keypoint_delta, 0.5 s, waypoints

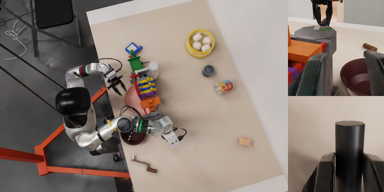R 115 1285 190, 9 98 -17, -85 -1 -53, 18. L -110 1219 408, 60 -5 -79, -80 0 -61, 27. Camera 1413, 0 95 30, 100 0 0

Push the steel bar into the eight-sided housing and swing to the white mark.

R506504522514495495534495490 L500500500504500503496500497
